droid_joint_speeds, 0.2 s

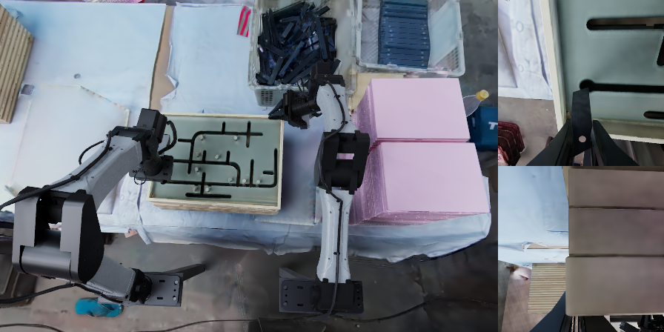R joints 0 164 138 -64 -50 89, 521 -102 162, 0 77 -64, -100 -1 -1, 6. L joints -5 105 62 -50 -8 -5, 297 226 215, -4 15 -99, -2 -99 -15, 17. Camera 103 -48 1006, 28 2 -96, 4 -100 -1

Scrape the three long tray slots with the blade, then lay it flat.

[0.00, 0.00, 0.00, 0.00, 0.00, 0.00, 1.00, 0.00, 0.09, -0.02, 0.02, 0.00, 0.01, 1.00]
